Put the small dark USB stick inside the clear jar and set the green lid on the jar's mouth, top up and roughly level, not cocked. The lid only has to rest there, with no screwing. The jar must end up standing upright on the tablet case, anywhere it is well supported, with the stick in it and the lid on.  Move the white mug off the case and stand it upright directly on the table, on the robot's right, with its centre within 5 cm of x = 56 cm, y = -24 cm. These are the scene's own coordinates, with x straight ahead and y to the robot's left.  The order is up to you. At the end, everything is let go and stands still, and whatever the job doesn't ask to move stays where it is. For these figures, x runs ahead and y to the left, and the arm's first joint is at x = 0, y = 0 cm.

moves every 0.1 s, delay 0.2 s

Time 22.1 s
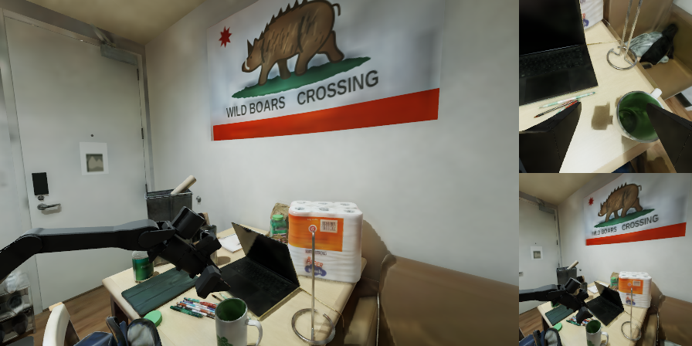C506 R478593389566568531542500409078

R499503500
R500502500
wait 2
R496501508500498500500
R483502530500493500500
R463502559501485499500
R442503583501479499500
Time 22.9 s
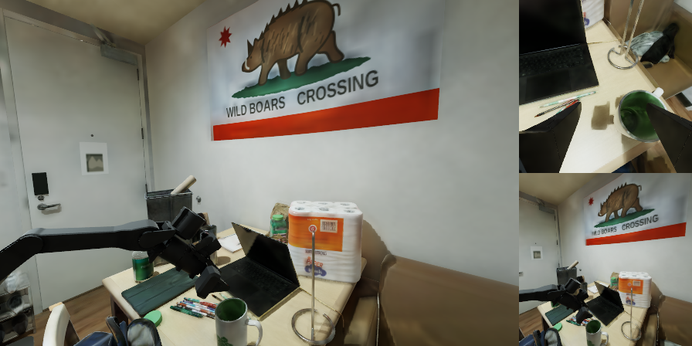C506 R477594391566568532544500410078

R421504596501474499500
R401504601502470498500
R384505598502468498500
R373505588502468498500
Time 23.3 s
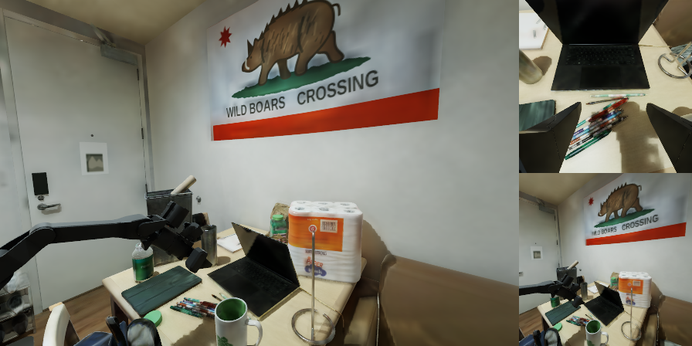C506 R446595430551566554572501431078

R370504572502469499500
R376504554502472499500
R390504537502476499500
R415504523502482499500
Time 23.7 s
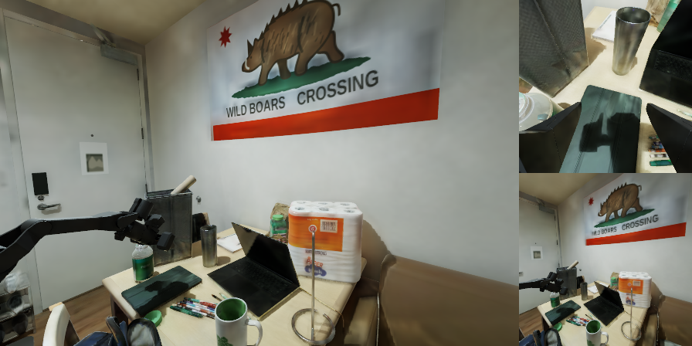C506 R400597459527564572593501464078

R448503512501489500500
R481500504500496500500
R498500501
hold
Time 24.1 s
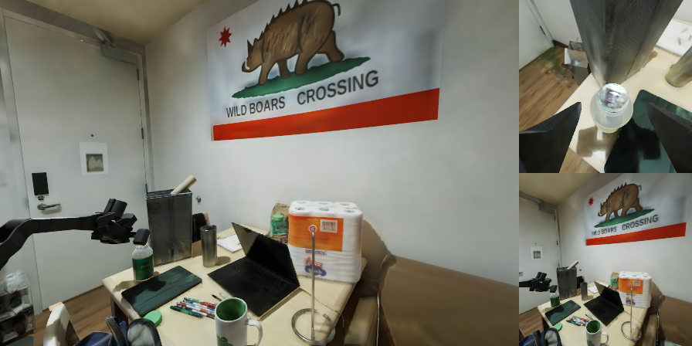C506 R370598468511562577599501485078

hold
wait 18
R501504504
R502508509
R502510511
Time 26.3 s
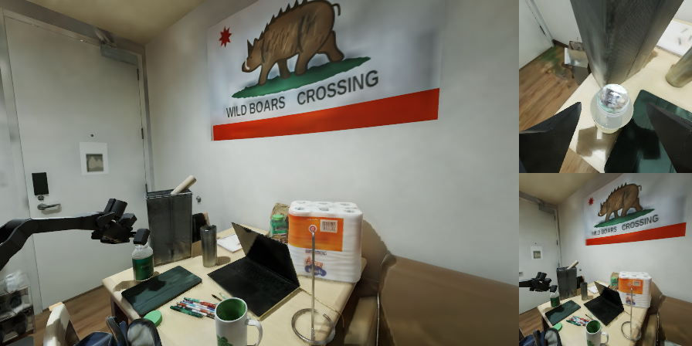C506 R370598468511563577599501485078

R503510511
R502510511
R502507508
R501508508
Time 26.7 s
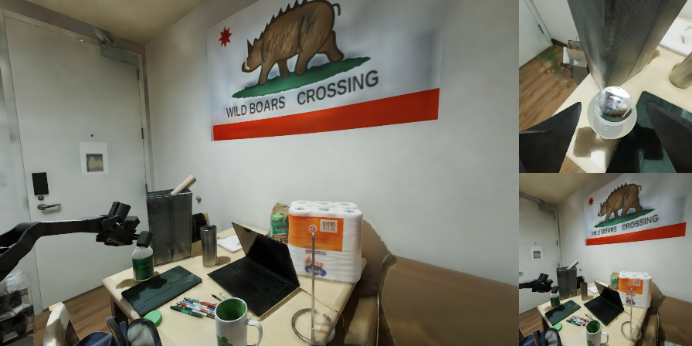C506 R371603472511563577599501485078

R501508509
R501504507
R500503502500500500465
R500500501500500500465
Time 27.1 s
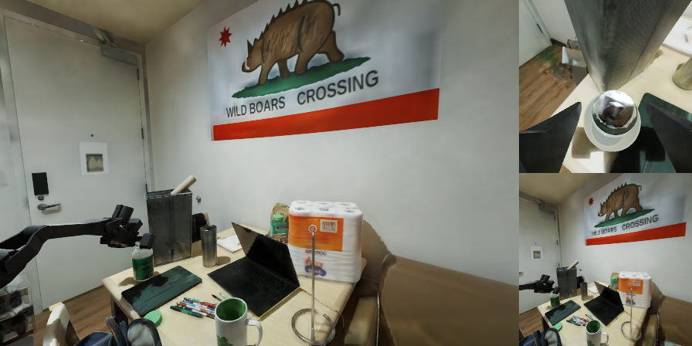C506 R372606475511563577599500485078

R500499500500500500480
R499499500500500500493
R500499500500500500493
R500499500501500500493
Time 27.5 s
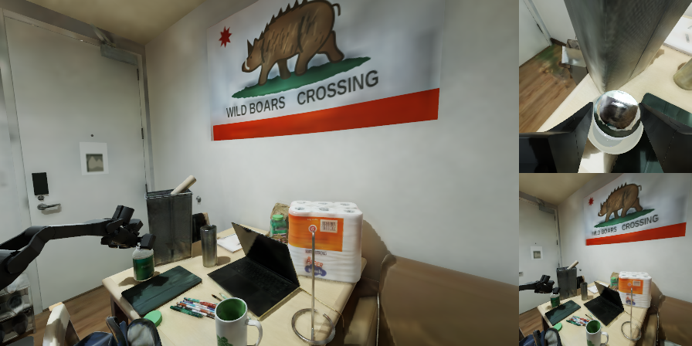C506 R372606475511563577599500485050

R502487498
R503477495
R507471491500502500490
R510474488
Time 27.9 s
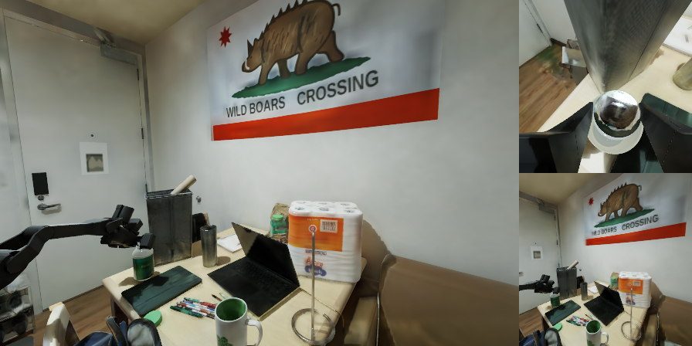C506 R372604475512563577599500485050

R506487492
R502495497500501500504
hold
hold
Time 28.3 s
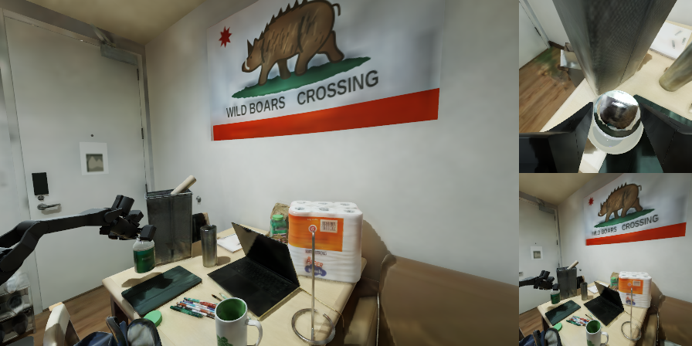C506 R375595472513563577598500483049

R500500500500500500490
hold
hold
R500500500500500500504
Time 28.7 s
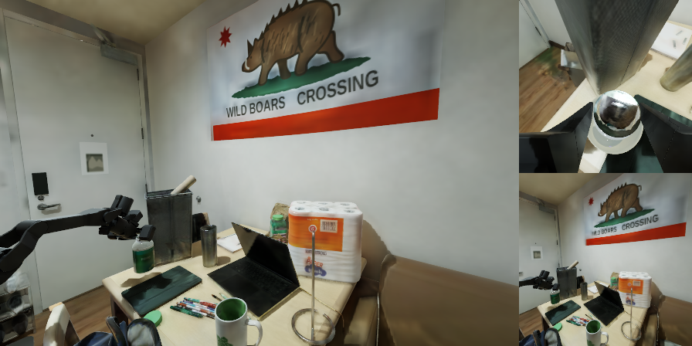C506 R375595472513563577599500483050

hold
R503500498500500500490
R509500493500502500490
R519500484500504500490
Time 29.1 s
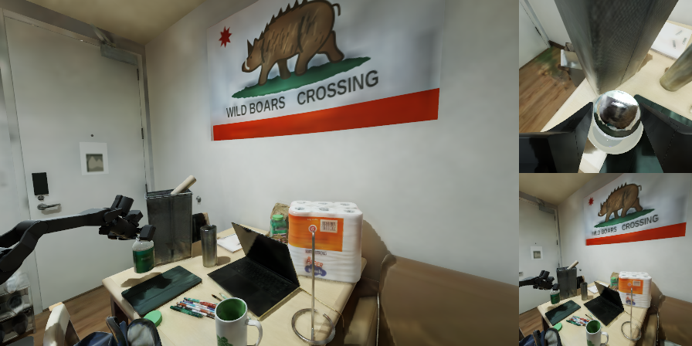C506 R375596471513563577598500483050

R528500476501506500504
R533502469501507500500
R534504463500507500500
R532505459500508500490
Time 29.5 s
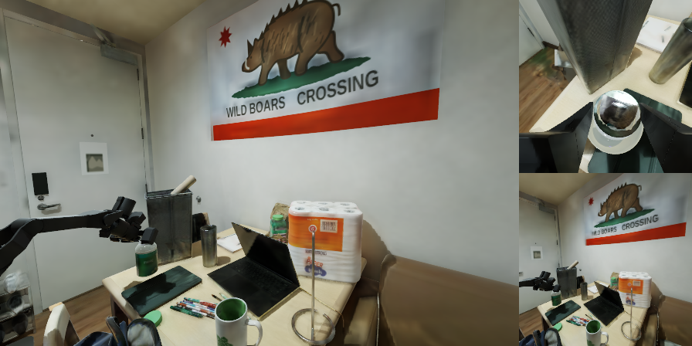C506 R385596462519563576597500476050

R529507457500508500490
R525507458500507500490
R519508463500506500504
R514507470500505500500
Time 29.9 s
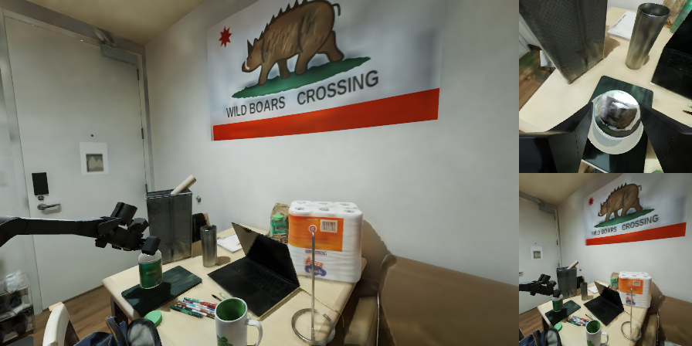C506 R396598445527563573594500465050

R507503482501503500490
R503501493
hold
R500499500500500500504
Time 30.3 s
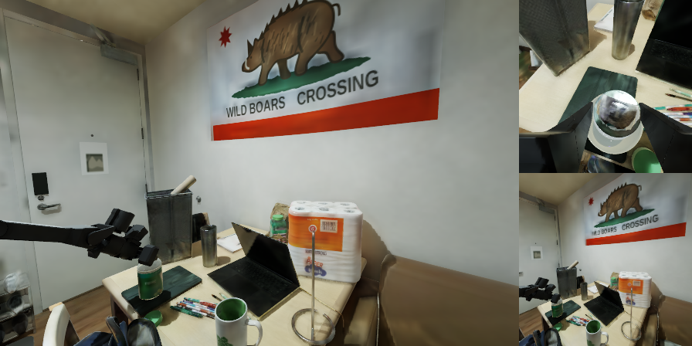C506 R400600437530562572592500461050

hold
hold
R500503500500500500490
R501507500
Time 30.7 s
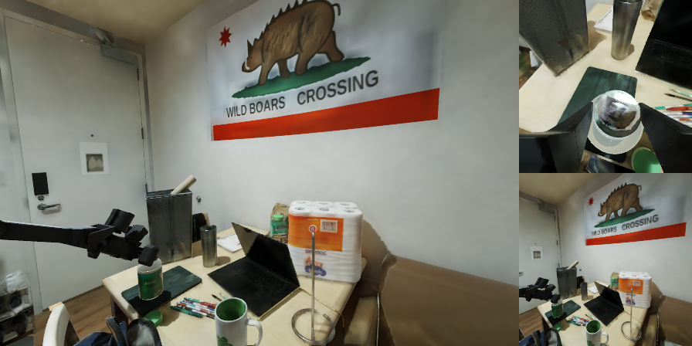C506 R400600437530562572592500461050

R500510500
R499511500500500500504
R499507500500500500529
R500504499500500500529
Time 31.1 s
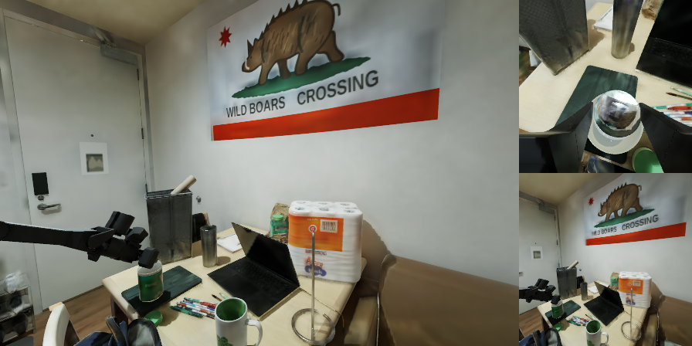C506 R400602437530562572592500461050

R500501500500500500518
hold
R499490499
R499480497
